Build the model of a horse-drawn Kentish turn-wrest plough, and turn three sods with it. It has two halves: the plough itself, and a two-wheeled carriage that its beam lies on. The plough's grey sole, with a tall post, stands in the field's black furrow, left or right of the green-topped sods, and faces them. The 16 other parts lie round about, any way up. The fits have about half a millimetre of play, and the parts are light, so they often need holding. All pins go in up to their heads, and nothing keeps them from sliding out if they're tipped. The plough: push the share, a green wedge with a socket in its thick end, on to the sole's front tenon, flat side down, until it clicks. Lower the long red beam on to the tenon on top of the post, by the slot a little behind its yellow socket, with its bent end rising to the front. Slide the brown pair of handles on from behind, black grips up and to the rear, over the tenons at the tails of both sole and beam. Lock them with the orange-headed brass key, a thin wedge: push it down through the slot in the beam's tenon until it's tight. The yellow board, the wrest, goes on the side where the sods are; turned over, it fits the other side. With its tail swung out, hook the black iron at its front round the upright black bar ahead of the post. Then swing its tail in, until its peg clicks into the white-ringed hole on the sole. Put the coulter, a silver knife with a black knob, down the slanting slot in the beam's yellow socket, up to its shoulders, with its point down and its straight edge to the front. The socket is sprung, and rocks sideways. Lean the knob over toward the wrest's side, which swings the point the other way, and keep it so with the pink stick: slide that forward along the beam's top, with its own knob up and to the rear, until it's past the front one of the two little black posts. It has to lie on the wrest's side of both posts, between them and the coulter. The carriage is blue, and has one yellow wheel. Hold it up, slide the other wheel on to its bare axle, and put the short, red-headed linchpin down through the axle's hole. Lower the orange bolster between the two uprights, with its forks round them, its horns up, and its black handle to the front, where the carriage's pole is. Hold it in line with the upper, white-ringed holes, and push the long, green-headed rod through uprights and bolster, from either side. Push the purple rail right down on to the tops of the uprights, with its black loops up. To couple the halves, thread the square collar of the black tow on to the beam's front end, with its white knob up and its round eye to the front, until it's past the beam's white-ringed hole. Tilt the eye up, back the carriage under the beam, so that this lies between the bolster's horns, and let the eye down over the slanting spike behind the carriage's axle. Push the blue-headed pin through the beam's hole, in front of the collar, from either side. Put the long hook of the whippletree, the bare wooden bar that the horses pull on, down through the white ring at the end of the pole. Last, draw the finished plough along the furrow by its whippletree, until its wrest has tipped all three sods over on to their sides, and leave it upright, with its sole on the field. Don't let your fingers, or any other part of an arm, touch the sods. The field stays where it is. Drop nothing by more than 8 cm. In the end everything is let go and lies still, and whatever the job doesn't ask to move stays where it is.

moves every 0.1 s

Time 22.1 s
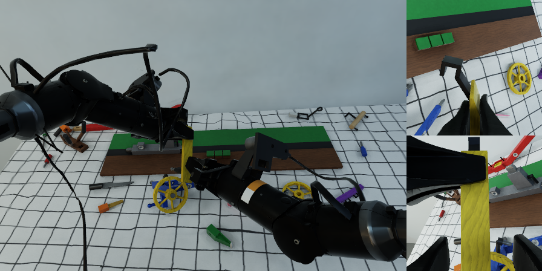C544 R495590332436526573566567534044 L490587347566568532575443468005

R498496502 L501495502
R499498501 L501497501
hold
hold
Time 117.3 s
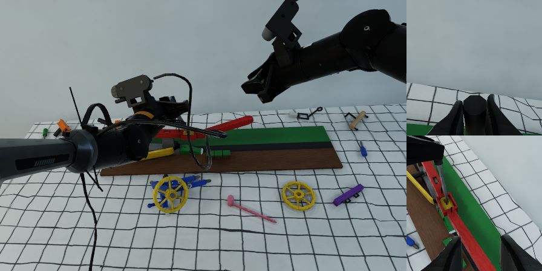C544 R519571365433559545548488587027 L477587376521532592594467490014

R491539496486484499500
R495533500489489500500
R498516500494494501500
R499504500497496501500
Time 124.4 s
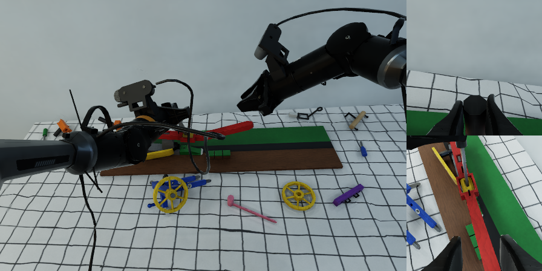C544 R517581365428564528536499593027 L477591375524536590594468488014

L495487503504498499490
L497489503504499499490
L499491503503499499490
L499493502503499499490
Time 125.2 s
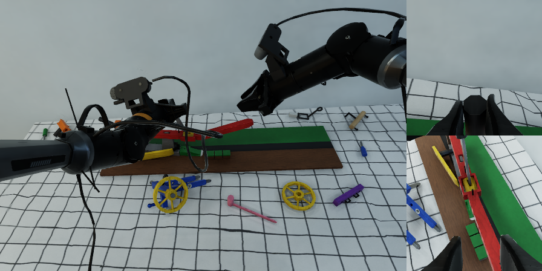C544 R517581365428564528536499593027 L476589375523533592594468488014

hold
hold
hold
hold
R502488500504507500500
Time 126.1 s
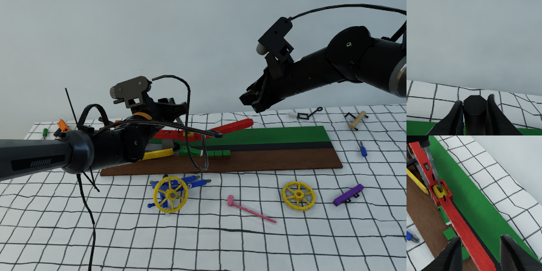C544 R520580368442563551561491579027 L476588376523533592594468488014

R510537513512536498500
R504524509513526501500
R485509492518513512500
R469501477523504522500
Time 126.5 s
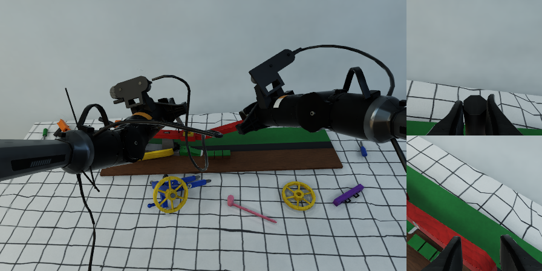C544 R520591368459554574582485556027 L476588376523533592594468488014

R460507465520496524500
R456512460514491523500
R465519467507490515500
R475528475501491508500
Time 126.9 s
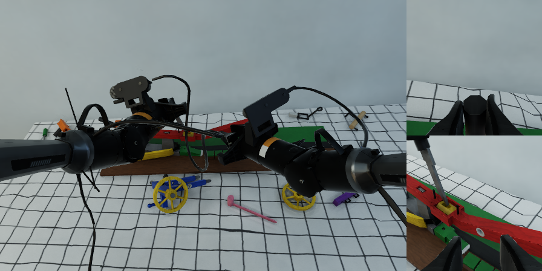C544 R509597358446533577581497559027 L476588376523533592594468488014

R484527482498493503500
R488523485498494502500
R492513489499496501500
R494506492501497500500
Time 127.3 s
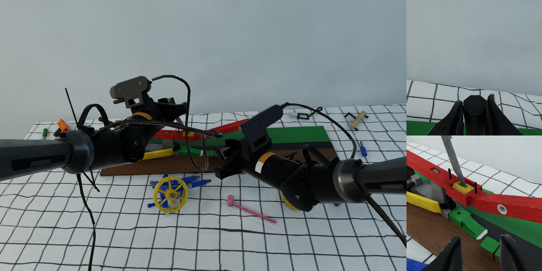C544 R506603355442534574579501561027 L476588376523533592594468488014

R496502493501497500500
R496502494501497499500
R497502494
R497502494
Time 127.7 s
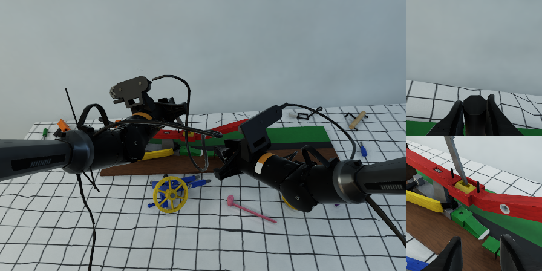C544 R506603355442534574579501562027 L476588376523533592594468488014

R497502495
R498500497
hold
hold
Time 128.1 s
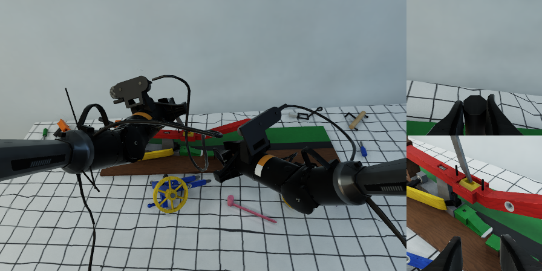C544 R505604354441534573578500563027 L476588376523533592594468488014

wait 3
L499499499499501499490
L498496498499502498490
L500497497
L500498497
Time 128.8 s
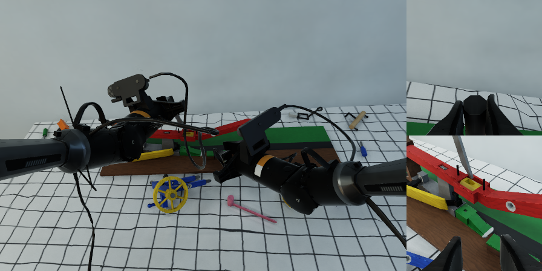C544 R505604354441534573578500563027 L476587375524532592593466488014

L501501498
L501503498
L501503498
L501503498
L500503498
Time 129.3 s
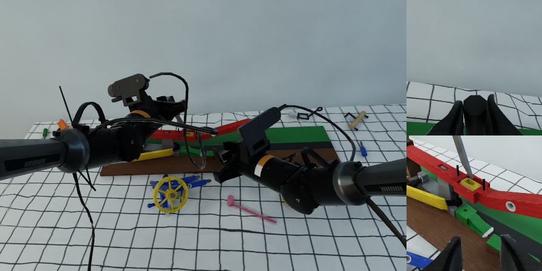C544 R505604354441534573578500563027 L476587375525532591593466487014

L500502499
L500502499
hold
hold
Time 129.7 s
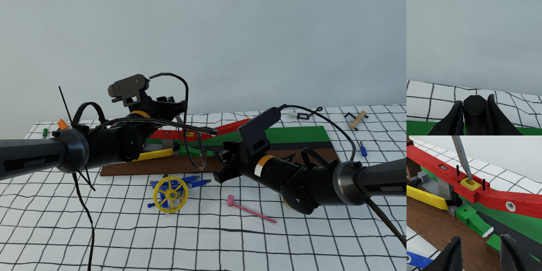C544 R505604354441534573577500563027 L476587375525533591593466487014

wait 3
L502502499
L504504499
L503505499
L504506500
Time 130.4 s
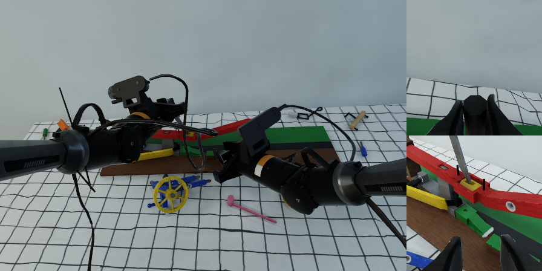C544 R505604354441534573577500563027 L476588375525533591593466487014

L504507501
L505508501
L504508501
L504507501
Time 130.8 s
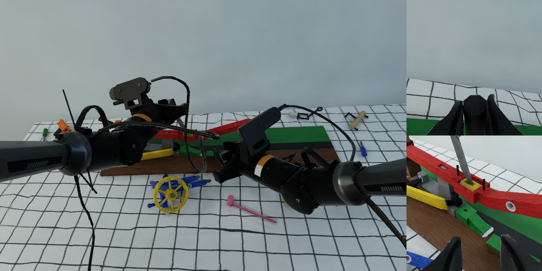C544 R505604354441534573577500563027 L477588375525533591593467487014

L503506501
L502506501
L502506501
L502506501
L502505501
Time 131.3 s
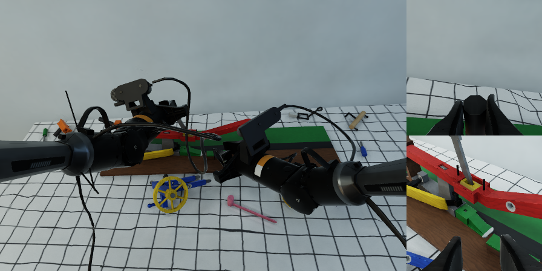C544 R505604354441534573577500563027 L477589375525533591593467487014

L502503500
hold
hold
hold
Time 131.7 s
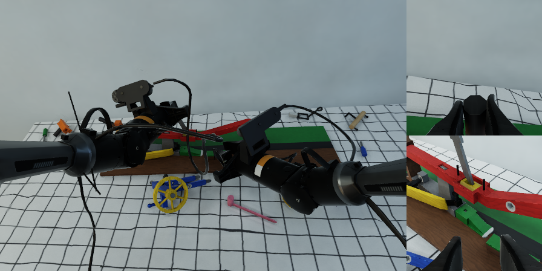C544 R505604354441534573577500563027 L477590375524533591593466487014

hold
L501503500
L502506500
L502506500
L503506500
L503506500
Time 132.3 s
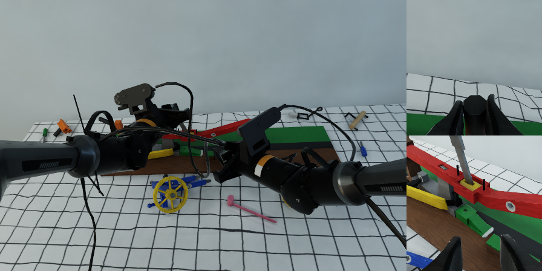C544 R505604354441534573577500563027 L478592375524533591593467487014

L503506500
L503506500
L503507500
L502507499
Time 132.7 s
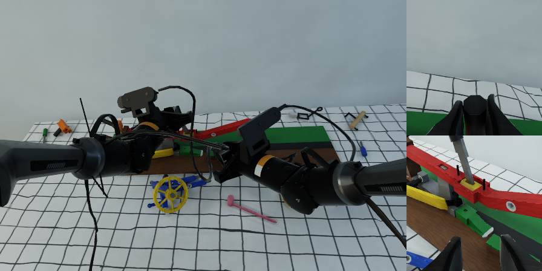C544 R505604354441534573577500563027 L479594375524533591593467487014

L502507499
L502507500
L502507500
L503508500
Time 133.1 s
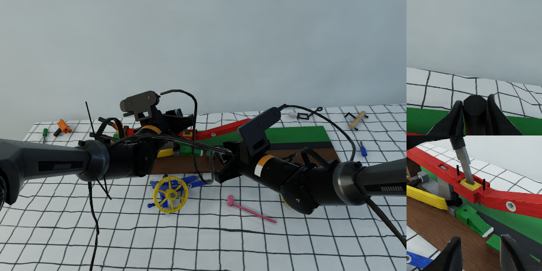C544 R505604354441534573577500563027 L480596375524533591593466487014

L503508500
L502507500
L502507499
L502508499
